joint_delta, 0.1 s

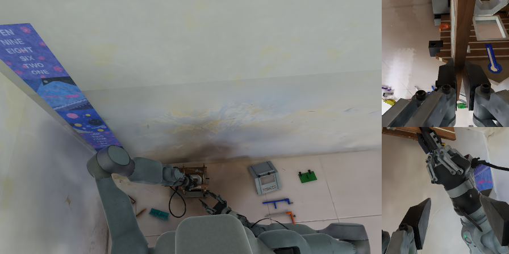R joints -59 22 -52 128 -147 -15 -31, 250 -37 316, 67 64 -37, -64 75 14, 55. L joints -28 -70 119 -98 110 -3 -3, 335 -9 174, -3 -49 -87, 100 -6 0, 8. Camera 64 36 1572, 41 -3 -91, -8 -100 -1

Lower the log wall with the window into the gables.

R500500500500500500500501 L510497501510502503501492
